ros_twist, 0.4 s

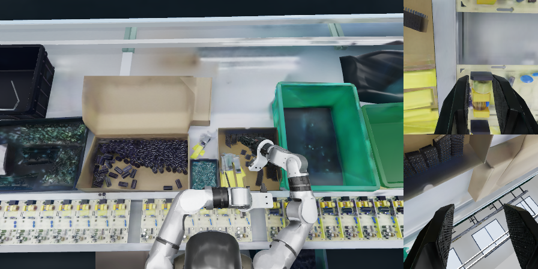R 422 -141 152, 61 48 -62, -11 83 54, 45. L 199 -140 79, 4 -25 -97, -100 -1 -4, 21. Camera 78 21 1006, 39 0 -92, -1 -100 -1

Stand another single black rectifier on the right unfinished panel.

right_twist: {linear: {x: 0.000, y: 0.000, z: 0.000}, angular: {x: 0.00, y: 0.00, z: 0.00}}
right_gripper: {position: 0.046}
left_twist: {linear: {x: 0.001, y: 0.002, z: -0.007}, angular: {x: 0.01, y: 0.04, z: 0.00}}
left_gripper: {position: 0.010}
